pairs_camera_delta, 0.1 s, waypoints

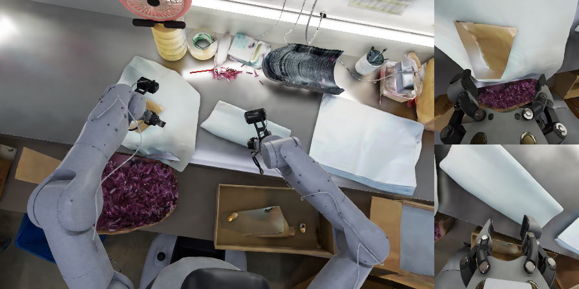R 149 -18 991, -15 -18 97, 96 -25 10, 61. L -258 -97 986, 0 8 100, 93 36 -3, 120. Camera 1071, 6 -19 -98

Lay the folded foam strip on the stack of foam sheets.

R: position x=-13 y=-1 z=+12 rotation rx=-0.5 ry=+0.0 rz=-0.4 grip=-1 | L: position x=-15 y=-1 z=+7 rotation rx=-0.4 ry=-0.5 rz=+1.3 grip=+1
